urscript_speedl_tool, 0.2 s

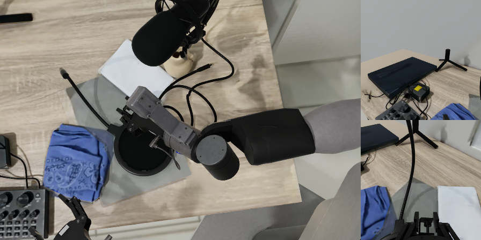R -115 924 276, -71 48 51, 58 0 81, 24. L -239 842 40, -73 28 62, 65 0 76, 70. Camera 982, 0 97 26, 100 0 0

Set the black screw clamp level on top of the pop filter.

speedl(in_tool([-0.050, -0.074, -0.094, 0.34, 0.02, -0.18]), a=5) # right
rq_move(255) # right
speedl(in_tool([0.000, 0.000, 0.000, 0.00, 0.00, 0.00]), a=5) # left
rq_move(0) # left
